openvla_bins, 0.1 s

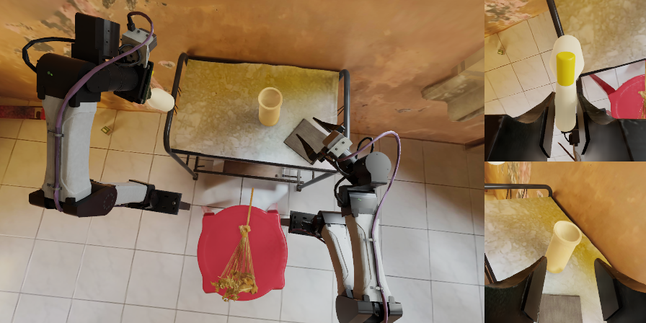R 184 -92 681, -69 -70 15, 67 -71 -21, 60. L -260 -186 636, 15 -31 94, 91 42 0, 25. Camera 1574, 2 -22 -97

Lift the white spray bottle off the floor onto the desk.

128 128 128 128 128 128 176 138 128 131 125 129 136 0
